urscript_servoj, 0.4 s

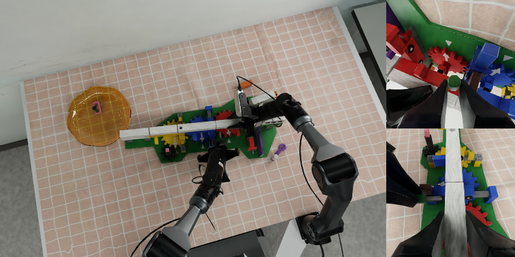R joints 4 118 -82 55 59 -106, 423 -119 107, 12 70 -71, 98 -18 -1, 26. L joints -49 111 -68 73 14 62, 363 -63 92, 65 -38 -66, 15 91 -38, 14. Camera 167 97 1180, 25 -7 -97, -27 -96 0
servoj([0.0761, 2.0622, -1.4312, 0.9520, 1.0267, -1.8481]) # right
rq_move(190) # right
servoj([-0.8544, 1.9449, -1.1885, 1.2767, 0.2439, 1.0894]) # left
rq_move(219) # left

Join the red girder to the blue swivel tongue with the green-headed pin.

rq_move(255) # right
servoj([-0.8389, 1.9618, -1.2118, 1.2450, 0.2272, 1.1381]) # left
rq_move(255) # left
